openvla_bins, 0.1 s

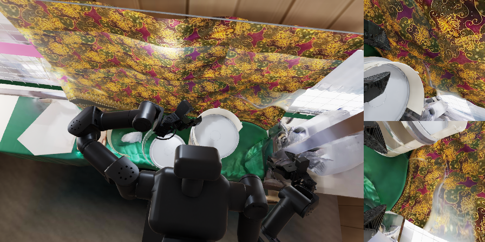R 498 167 1160, -22 -54 81, 97 -20 13, 95. L 76 -38 1093, 60 -25 76, 63 73 -26, 46. Camera 1500, 2 -34 -94

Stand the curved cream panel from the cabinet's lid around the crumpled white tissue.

128 128 128 128 128 128 255 136 128 138 128 128 128 108
